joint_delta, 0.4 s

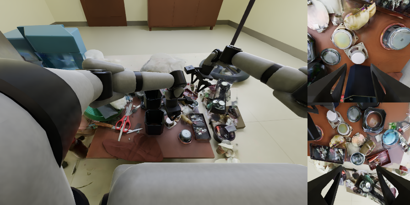R joints -53 36 -41 -77 -12 12 -85, 597 -179 168, -5 25 -97, 99 15 -1, 77. L joints -62 10 -76 -84 32 70 -33, 460 -34 73, -4 -7 -100, -97 -23 5, 53. Torso joints 21. Base. Camera 66 62 578, 70 0 -72, 0 -100 1

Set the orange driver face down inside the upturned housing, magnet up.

R493499499505502496501501 L499443480544482534505501
